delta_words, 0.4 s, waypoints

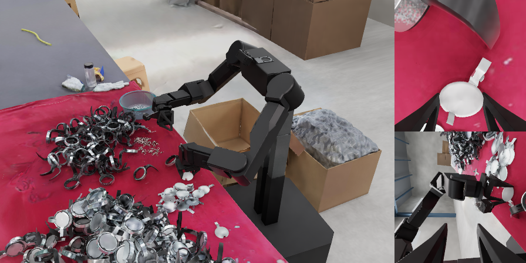R -124 1044 1571, 42 15 -90, -18 98 9, 37. L -47 1220 1426, -6 98 16, 94 0 34, 54. Camera 1233, 0 56 83, 100 0 0

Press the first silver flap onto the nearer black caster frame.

R tipaway 0 open 2 L up 5 near 1 tipaway 1 tipleft 1 close 6
